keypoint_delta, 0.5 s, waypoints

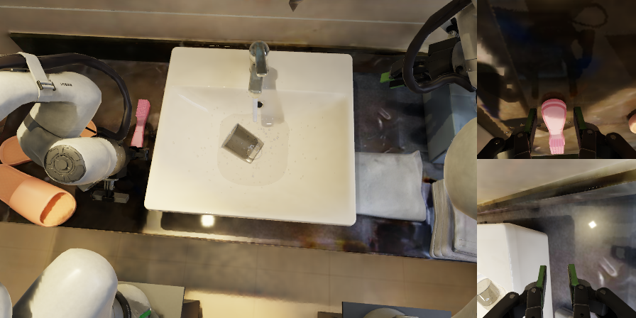R 343 792 489, -57 78 26, 80 60 -7, 32. L -319 896 354, 3 90 43, -100 -1 9, 50. Camera 918, -4 94 34, 100 4 0

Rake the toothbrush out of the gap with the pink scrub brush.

R500500500496497500504503500 L501508504497499502506498501
